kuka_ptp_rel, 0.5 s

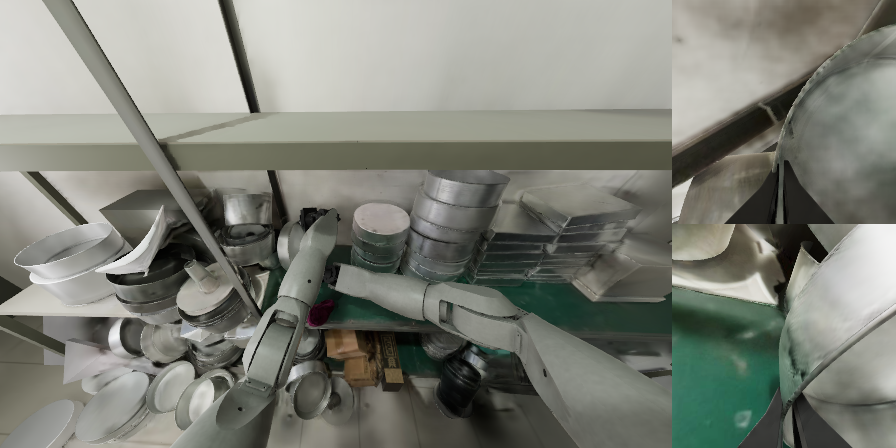R joints -60 -12 91 63 -27 -3 7, 691 235 76, 45 78 -43, 82 -17 54, 6. L joints 43 0 -17 -61 -115 40 67, 852 223 231, 60 62 -51, -59 -8 -80, 4. Torso joints -310. Base. Camera 153 62 730, 80 0 -60, -1 -100 -1

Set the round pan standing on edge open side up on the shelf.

R: PTP_REL {A1 -3.81, A2 -6.28, A3 1.41, A4 12.51, A5 4.48, A6 -14.20, A7 10.14}
R: GRIP(0.0)
L: PTP_REL {A1 -2.62, A2 -0.11, A3 5.46, A4 -7.77, A5 3.37, A6 0.80, A7 10.38}
L: GRIP(0.0)
SET_base({forward 0.0, left 0.0, turn_left -0.06})
